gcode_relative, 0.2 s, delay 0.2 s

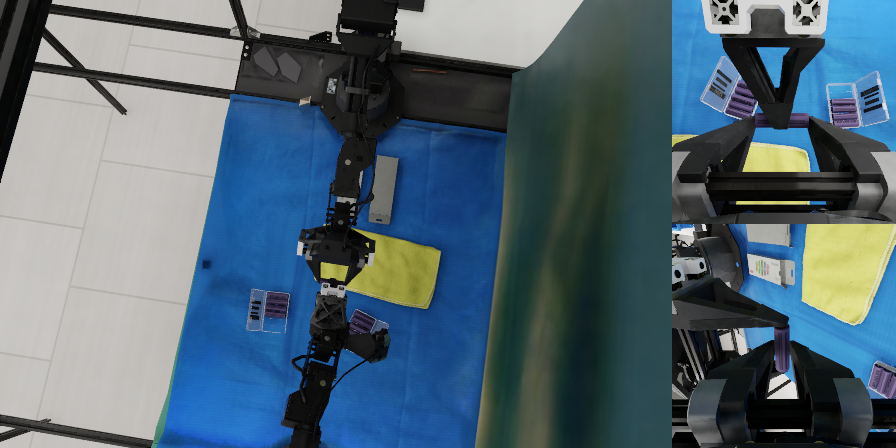R 6 -20 192, -1 77 -64, 0 -64 -77, 12. L 1 -3 191, -1 -76 -65, -100 0 1, 48. Camera 25 -94 1302, -3 18 -98, 99 16 0

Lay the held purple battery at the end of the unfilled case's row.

T1 G91 G1 X1.7 Y0.7 Z0.6 A0.3 B-0.1 C-0.2 S5.9
T2 G91 G1 X-0.8 Y0.1 Z0.1 A0.0 B0.6 C0.0 S66.8
